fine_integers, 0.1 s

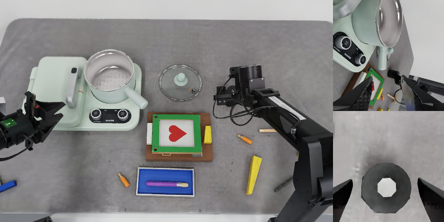R 464 -236 55, 55 5 -83, 10 -100 1, 78. L 298 267 242, 67 -55 -50, 39 -31 87, 32. Camera 8 12 849, 44 -2 -90, 1 -100 3
46417,-23624,5473,-29865,-1501,-8982,7823,29835,26738,24195,19287,9154,5237,3170

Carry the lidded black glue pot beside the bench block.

46539,-23703,5190,-29875,-1490,-8983,7872,29834,26738,24194,19297,9162,5242,3172
